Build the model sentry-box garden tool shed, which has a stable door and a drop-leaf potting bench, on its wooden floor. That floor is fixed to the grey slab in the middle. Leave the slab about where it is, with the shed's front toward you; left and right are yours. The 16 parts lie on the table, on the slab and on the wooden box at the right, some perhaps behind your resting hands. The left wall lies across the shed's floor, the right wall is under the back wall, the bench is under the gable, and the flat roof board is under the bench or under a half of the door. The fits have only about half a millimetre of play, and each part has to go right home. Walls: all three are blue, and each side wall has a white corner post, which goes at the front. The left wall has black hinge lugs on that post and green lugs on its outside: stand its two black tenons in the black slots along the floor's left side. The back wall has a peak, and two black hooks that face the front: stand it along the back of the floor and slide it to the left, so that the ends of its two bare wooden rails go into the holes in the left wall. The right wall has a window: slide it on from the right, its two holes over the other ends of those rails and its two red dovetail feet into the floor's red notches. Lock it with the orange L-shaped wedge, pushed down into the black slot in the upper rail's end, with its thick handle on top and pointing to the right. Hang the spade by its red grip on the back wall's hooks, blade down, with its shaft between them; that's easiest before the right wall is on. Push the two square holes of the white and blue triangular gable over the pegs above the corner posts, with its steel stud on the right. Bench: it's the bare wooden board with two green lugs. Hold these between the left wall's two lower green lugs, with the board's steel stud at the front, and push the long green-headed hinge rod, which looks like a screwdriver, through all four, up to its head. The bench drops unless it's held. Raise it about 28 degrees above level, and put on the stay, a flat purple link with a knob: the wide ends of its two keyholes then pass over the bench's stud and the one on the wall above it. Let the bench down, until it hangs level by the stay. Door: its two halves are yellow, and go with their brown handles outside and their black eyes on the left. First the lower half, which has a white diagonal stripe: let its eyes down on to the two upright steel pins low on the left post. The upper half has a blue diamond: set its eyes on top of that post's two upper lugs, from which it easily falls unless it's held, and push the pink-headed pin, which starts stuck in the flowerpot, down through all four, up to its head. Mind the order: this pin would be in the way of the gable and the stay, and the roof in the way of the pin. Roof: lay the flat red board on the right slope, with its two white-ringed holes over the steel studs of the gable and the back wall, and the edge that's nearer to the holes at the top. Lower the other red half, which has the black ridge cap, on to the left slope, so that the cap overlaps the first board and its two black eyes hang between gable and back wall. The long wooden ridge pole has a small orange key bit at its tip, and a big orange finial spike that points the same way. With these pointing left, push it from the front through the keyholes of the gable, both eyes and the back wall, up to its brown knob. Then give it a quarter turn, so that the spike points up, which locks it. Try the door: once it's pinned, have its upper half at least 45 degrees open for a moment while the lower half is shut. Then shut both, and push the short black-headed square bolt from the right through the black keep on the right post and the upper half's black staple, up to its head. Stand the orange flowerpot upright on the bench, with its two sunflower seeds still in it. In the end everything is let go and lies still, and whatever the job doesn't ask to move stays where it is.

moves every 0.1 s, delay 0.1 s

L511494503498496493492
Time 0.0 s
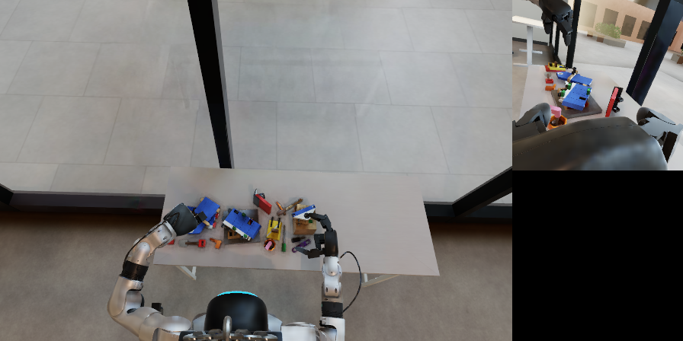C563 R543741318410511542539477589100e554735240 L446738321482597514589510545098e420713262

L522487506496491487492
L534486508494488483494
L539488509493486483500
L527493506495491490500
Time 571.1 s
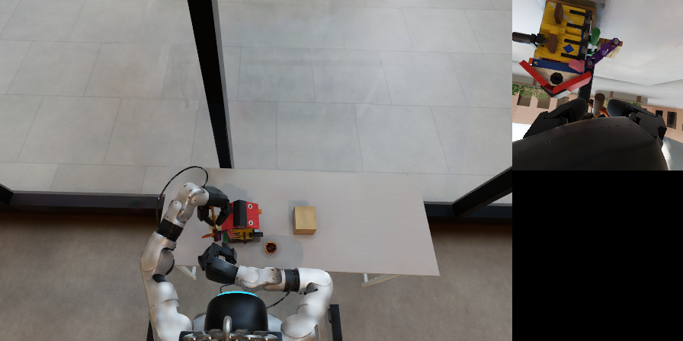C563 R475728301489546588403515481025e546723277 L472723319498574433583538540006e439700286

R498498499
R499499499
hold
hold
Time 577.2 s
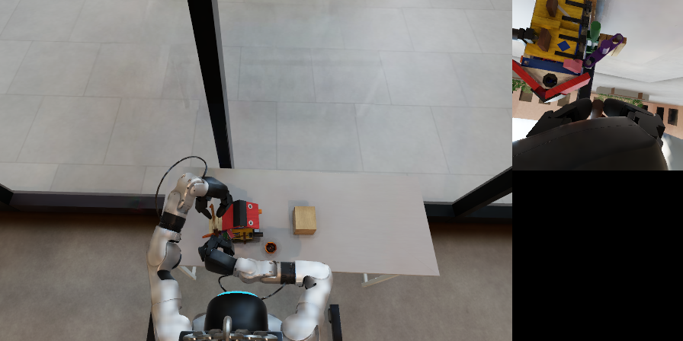C563 R474731308490543590403516482013e545718281 L472716323499574433583538541016e444694289

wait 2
L499493498501498498500
L498487496502497497500
L495479491505495495500
L494477487506494493500
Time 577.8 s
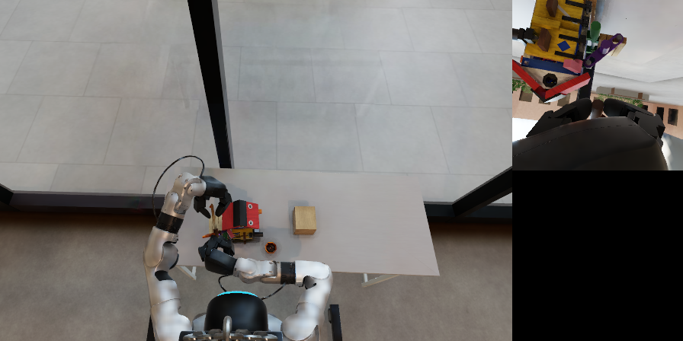C563 R474731308490543590403516482013e545718281 L471713322502576435583535544016e441693288

L491474481508492490500
L492473479510490487500
L490478477511489486500
L491482477512489485500
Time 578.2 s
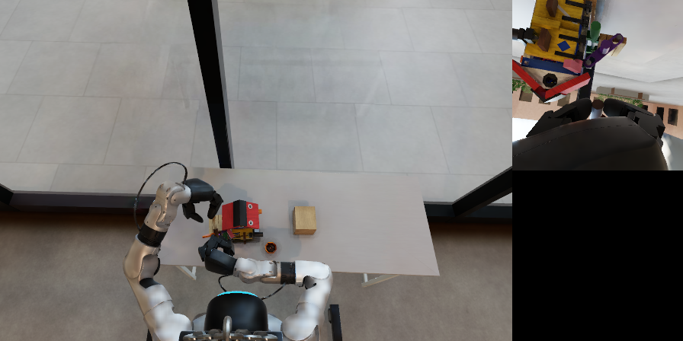C563 R474731308490543590403516482013e545718281 L467704316518580443580521555016e430694281

L491489477512489485500
L491494477512489485500
L490502478513489485500
L490506478514489485500
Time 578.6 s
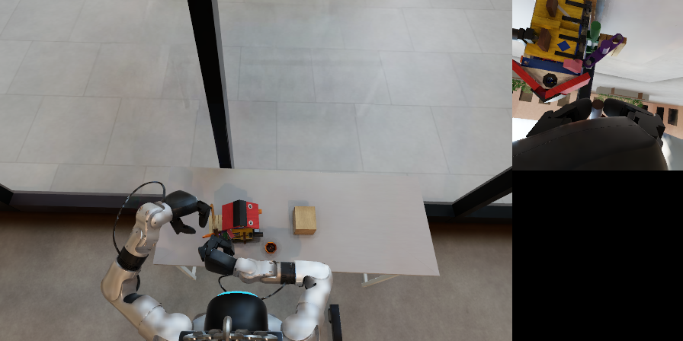C563 R474731308490543590403516482013e545718281 L462703308539581457573501568016e419697269

L490513478515489485500e480509445
L490516479516489485500e486513443
L492520481516490487500
L493518485516491489500
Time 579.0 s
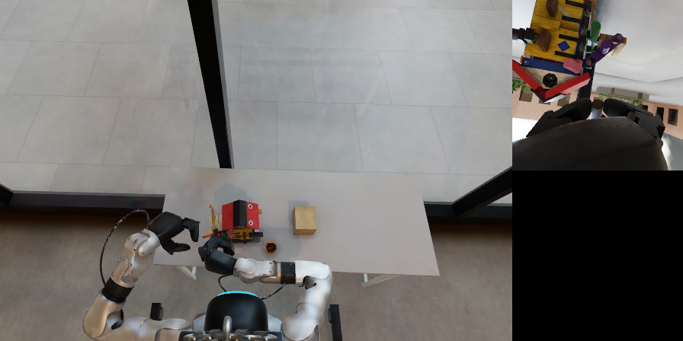C563 R474731308490543590403516482013e545718281 L458711300559576472561482577016e413702250

L493517489514492493500
L494511494509495498500
L495512495506497499500
L495514495504498500500
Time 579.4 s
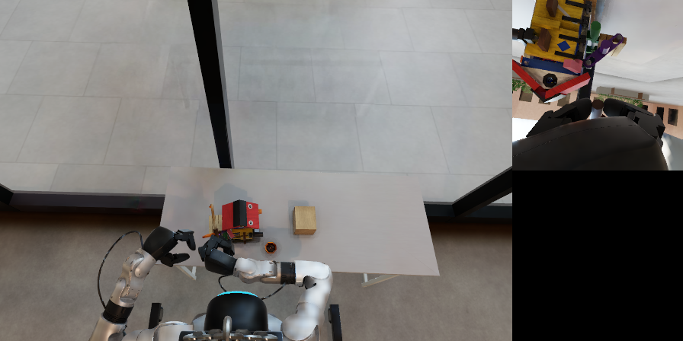C563 R474731308490543590403516482013e545718281 L456717296569571486551465578017e414711239

L495518494503497499500
L495516496502497500500
L496514496501497500500
L497513496
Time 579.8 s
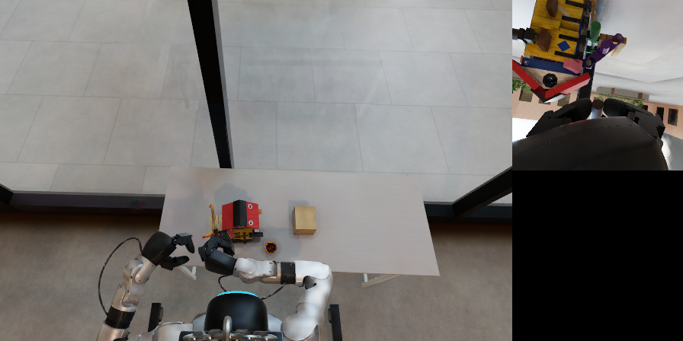C563 R474731308490543590403516482013e545718281 L455720295571570491548460578017e416714235

L497513495499498500500
L497514495499498499500
L497514495
L497511496
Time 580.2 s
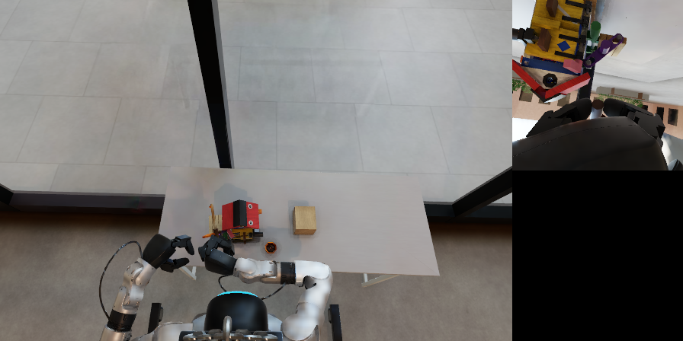C563 R474731308490543590403516482013e545718281 L454723294573568494546458578017e417716233

L498508496
L498506496
L499506496
L499505497
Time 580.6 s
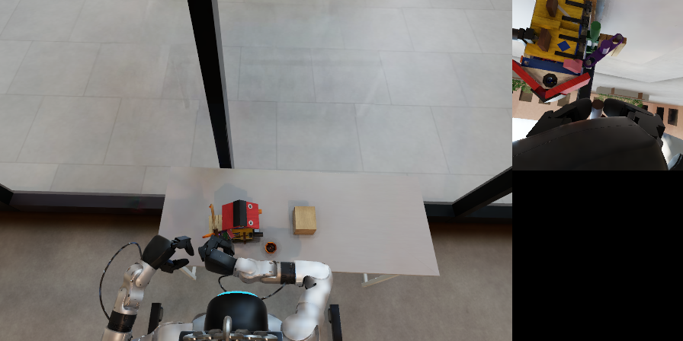C563 R474731308490543590403516482013e545718281 L454724294573568494546458578017e417716232

L499505497
L499504498
L500502498
hold
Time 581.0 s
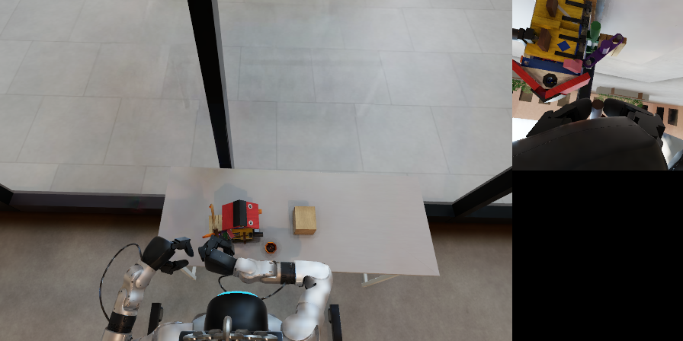C563 R474731308490543590403516482013e545718281 L454725293573568493546459579017e417716232

hold
hold
hold
R514496496498501499490
R528493492496503499490
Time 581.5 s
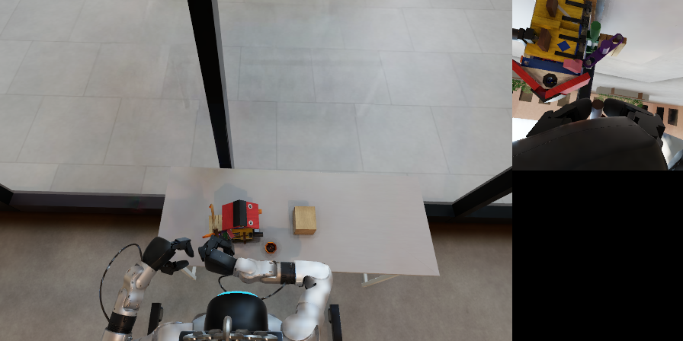C563 R474731308490543590403516482013e546718280 L454725293572569493546459579017e417716231

R533490489495503499490
R532489486493503500490
R533489485492504499490
R533491486492504499490
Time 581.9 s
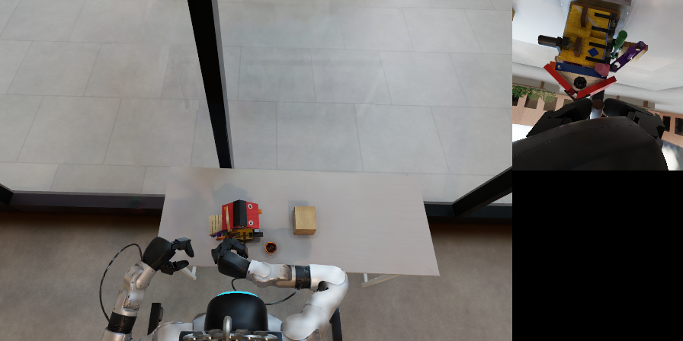C563 R486728305496549587403517486013e555713276 L454725293572569493546459579017e417716231

R532491485491504498490
R534492484490505497490
R531492484490505497490
R531495482488505495490
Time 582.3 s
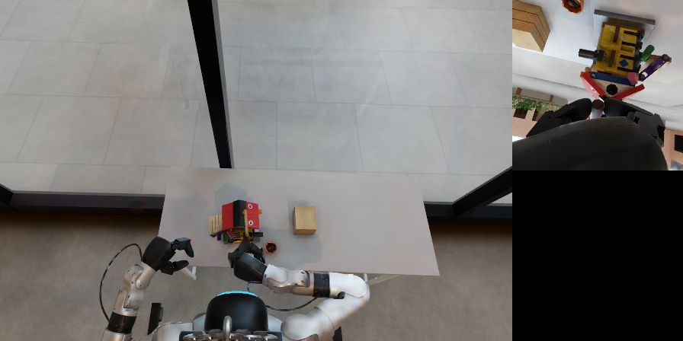C563 R499725300504557582403521491013e565706269 L454725293572569493546459579017e417716231

R532496481486505494490
R525498485488504495490
R515495484490502493490e499540482
R512490488494502489490e493526500
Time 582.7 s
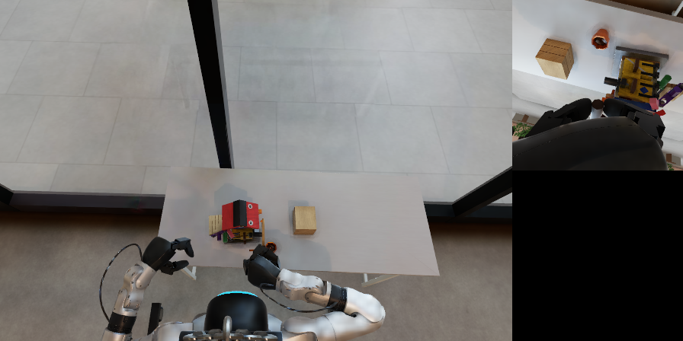C563 R509727294514572568403524494013e570705259 L454725293572569493546459579017e417716231

R506503485490502484490
R498514484486502482490
R482522486485500483490
R476528488485500483490
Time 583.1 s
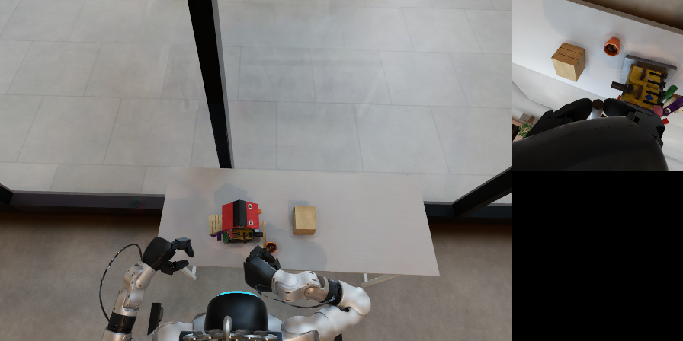C563 R508725291525574562408538493013e565712265 L454725293572569493546459579017e417716231

R484523494489501488490
R489520498492502489490
R489516501495502491490e475513510
R488511501497501494490e478512508
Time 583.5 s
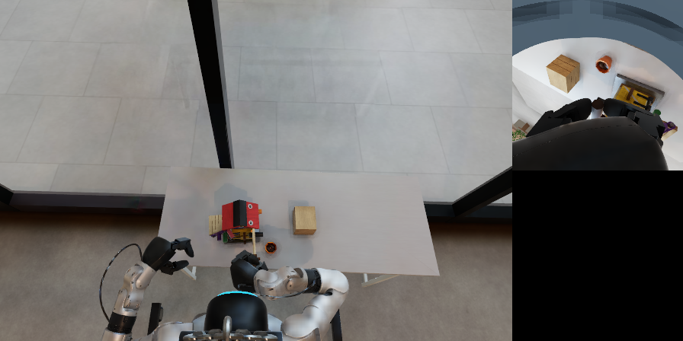C563 R501732289534578553413548486013e554717275 L454725293572569493546459579017e417716231

R491510502498501494490
R492509502499501494490
R491507501499500496490
R494507501499501496490
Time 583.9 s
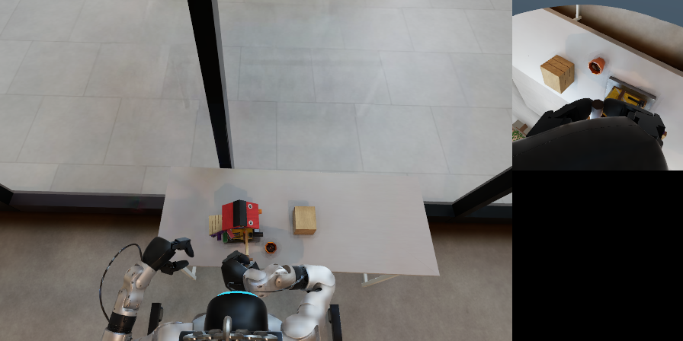C563 R497734289538577551416551485013e547720278 L454725293572569493546459579017e417716231

R494506502499501497490
R492505501
R495504502
R496504504
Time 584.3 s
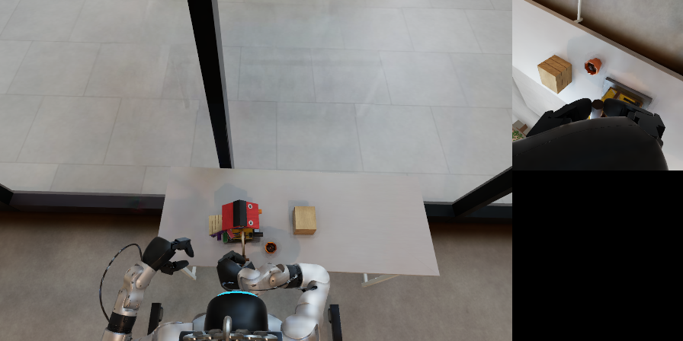C563 R494736289539577550417553484013e544721279 L454725293572569493546459579017e417716231

R497503506500501498490
R495503507
R496502505
R498502503
